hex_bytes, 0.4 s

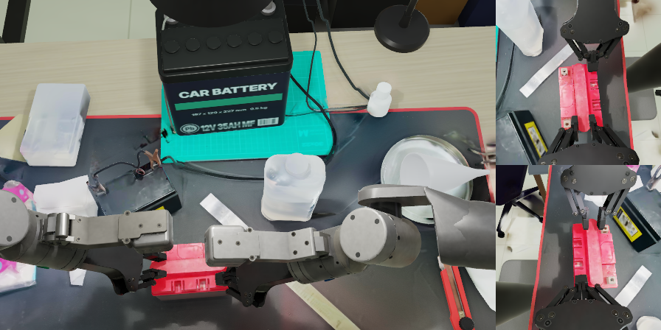R -37 727 128, -71 70 -5, -7 -1 100, 0. L -123 712 144, 57 82 1, 7 -4 -100, 16. Camera 823, 0 92 38, 100 0 0

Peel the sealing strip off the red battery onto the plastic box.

800800800800800800FFF83480275F800800800E38
